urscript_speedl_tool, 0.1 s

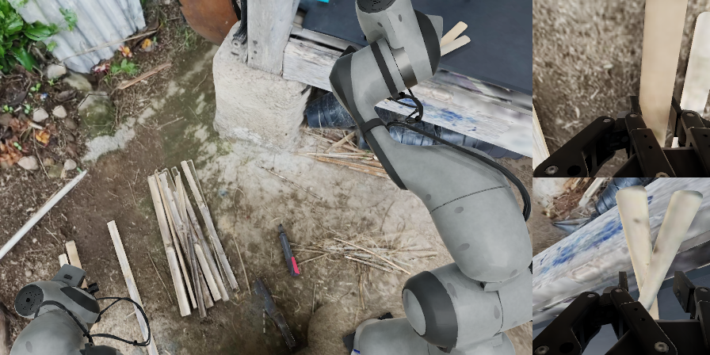R 325 715 599, 44 85 28, -53 -1 85, 46. L -564 1237 143, -8 99 13, -90 -1 -44, 27. Camera 1271, 0 91 41, 100 0 0

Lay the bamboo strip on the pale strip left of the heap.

speedl(in_tool([-0.041, 0.017, 0.097, -0.07, 0.02, -0.11]), a=5) # right
rq_move(121) # right
speedl(in_tool([0.007, 0.009, 0.035, 0.00, 0.00, 0.03]), a=5) # left
rq_move(255) # left
